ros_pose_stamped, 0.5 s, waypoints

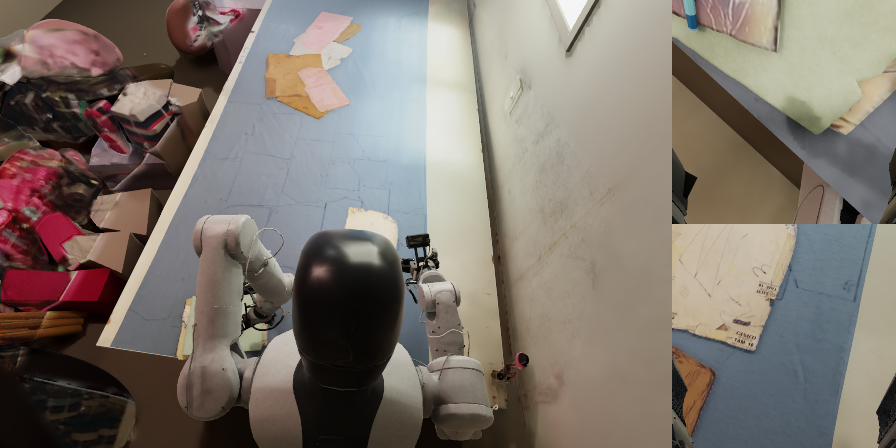R 462 -240 173, 83 12 -55, 17 -99 3, 120. L 223 294 61, -23 44 -87, 40 -77 -50, 120. Camera -111 -5 1241, 54 3 -84, 4 -100 0
right_pose: {position: {x: 0.4622, y: -0.2404, z: 0.1733}, orientation: {x: -0.876, y: -0.081, z: -0.475, w: 0.025}}
right_gripper: {position: 0.1202}
left_pose: {position: {x: 0.2235, y: 0.2941, z: 0.0611}, orientation: {x: -0.939, y: -0.229, z: 0.063, w: 0.249}}
left_gripper: {position: 0.1202}

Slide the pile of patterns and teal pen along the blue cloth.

left_pose: {position: {x: 0.2895, y: 0.3056, z: 0.0621}, orientation: {x: -0.836, y: -0.492, z: 0.117, w: 0.212}}
